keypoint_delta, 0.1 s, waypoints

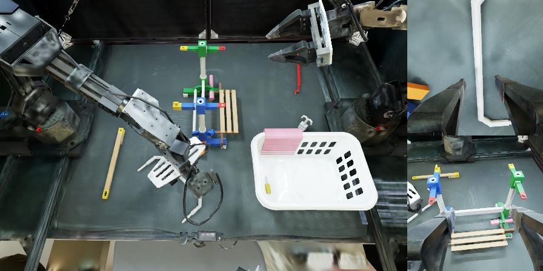R 145 374 441, -94 33 8, 8 -2 100, 59. L -78 637 241, 2 100 -1, -73 1 -69, 32. Camera 674, -2 87 50, 100 2 0

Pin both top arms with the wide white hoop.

R500499500499501496500501505 L501516502498499506491500500
